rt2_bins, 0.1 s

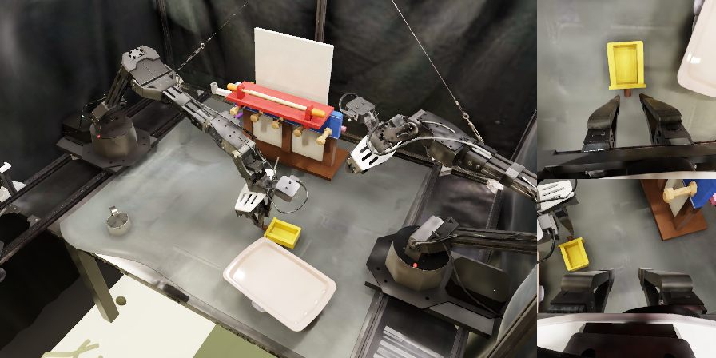R 64 -266 214, 18 55 -82, 96 -28 2, 29. L -55 -93 49, 3 -23 -97, -100 -9 -1, 32. Camera -682 -461 855, 64 36 -68, 49 -87 0

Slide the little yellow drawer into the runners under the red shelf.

0 128 128 128 128 128 128 131 128 128 125 128 128 128 117
